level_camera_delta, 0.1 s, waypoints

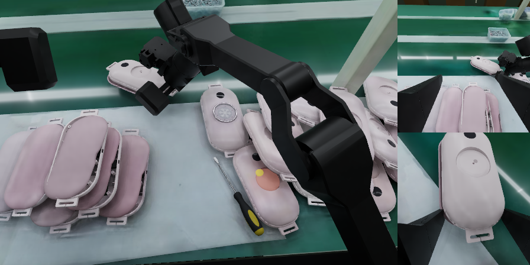R -89 515 432, -44 86 26, 58 5 82, 78. L -256 257 268, -4 63 78, 100 -2 7, 86. Camera 536, -1 85 52, 100 1 0

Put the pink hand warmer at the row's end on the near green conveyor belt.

R508501528505528498460 L500500500500500500500
